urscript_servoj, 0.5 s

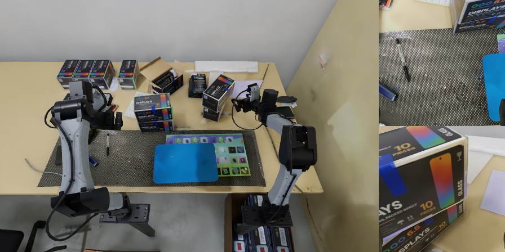R joints -1 111 72 15 -31 -6, 545 -233 163, 79 50 -35, 50 -86 -11, 97. L joints 12 76 99 -85 6 12, 270 352 305, 47 0 -88, -2 -100 -1, 98. Camera -169 30 925, 57 1 -82, 2 -100 0
servoj([-0.0172, 1.9431, 1.2625, 0.2580, -0.5411, -0.1060]) # right
rq_move(2) # right
servoj([0.2097, 1.3300, 1.7201, -1.4785, 0.1002, 0.2121]) # left
rq_move(0) # left

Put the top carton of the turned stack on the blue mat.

servoj([0.2159, 1.7673, 1.2834, 0.1312, 0.1867, 0.2387]) # right
rq_move(0) # right
